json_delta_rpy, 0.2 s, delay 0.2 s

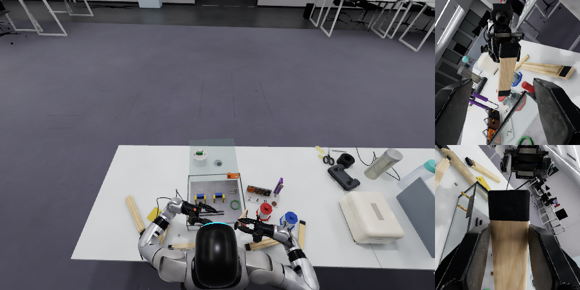R 166 -105 184, 28 95 -11, 61 -9 79, 28. L 187 5 208, -32 -95 -5, -57 23 -79, 50. Camera -108 13 1027, 65 -3 -76, -3 -100 2

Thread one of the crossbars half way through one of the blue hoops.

{"right": {"position": {"x": 2.7, "y": 6.8, "z": 3.8}, "rotation": {"roll": 2.1, "pitch": -0.7, "yaw": 0.8}, "grip": 0.00}, "left": {"position": {"x": -1.1, "y": 0.2, "z": -1.0}, "rotation": {"roll": 0.1, "pitch": 0.5, "yaw": -0.2}, "grip": 0.59}}
